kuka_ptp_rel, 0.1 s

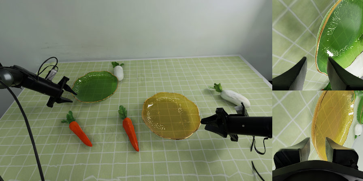R joints -26 93 -27 76 51 -54, 275 -237 62, 44 63 -64, 34 54 77, 27. L joints 19 119 -83 -43 58 -4, 441 333 60, 30 -48 -83, 67 -51 54, 33. Camera -2 16 535, 70 2 -71, -1 -100 -4

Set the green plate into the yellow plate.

R: PTP_REL {A1 0.65, A2 0.50, A3 0.10, A4 1.09, A5 -0.38, A6 -0.74}
R: GRIP(26.2)
L: PTP_REL {A1 -0.19, A2 0.16, A3 0.31, A4 -0.42, A5 -0.49, A6 0.26}
L: GRIP(32.5)
